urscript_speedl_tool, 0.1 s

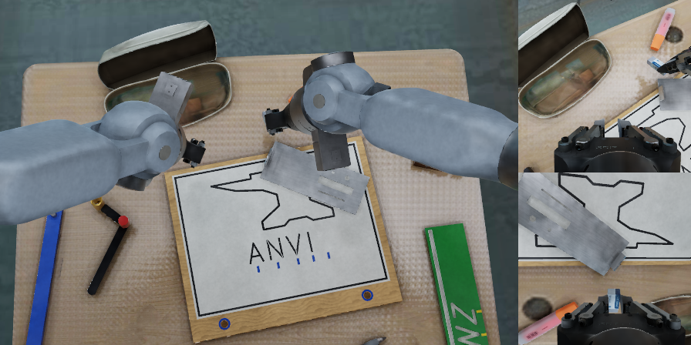R 25 1248 454, -28 93 21, -94 -23 -26, 16. L -112 1193 398, 12 95 28, 92 0 -39, 19. Camera 1324, 0 96 29, 100 0 0

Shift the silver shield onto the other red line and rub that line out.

speedl(in_tool([-0.084, 0.052, 0.056, -0.10, -0.48, -0.54]), a=5) # right
rq_move(250) # right
speedl(in_tool([0.000, 0.000, 0.000, 0.00, 0.00, 0.00]), a=5) # left
rq_move(206) # left
